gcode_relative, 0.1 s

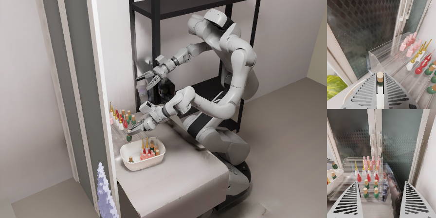R 344 -264 223, 94 -2 -35, -3 -100 -2, 119. L 618 70 183, 55 -54 -63, -69 -72 1, 16. Camera 1243 1311 1272, -46 -69 -56, -83 56 0

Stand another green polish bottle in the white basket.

T2 G91 G1 X1.3 Y1.0 Z-6.9 A0.7 B0.5 C0.2 S0.8
